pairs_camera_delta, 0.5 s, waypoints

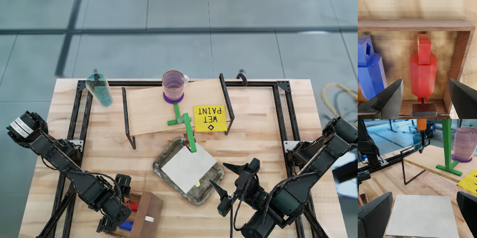R 123 167 796, -73 -42 54, 65 -68 34, 64. L -194 314 968, 24 45 86, 22 -89 40, 45. Camera 1072, -1 -43 -91

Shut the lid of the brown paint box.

R: position x=+7 y=-3 z=+5 rotation rx=+2.0 ry=-0.1 rz=-1.1 grip=+1 | L: position x=-4 y=-9 z=-14 rotation rx=+0.1 ry=+0.2 rz=-0.2 grip=+1
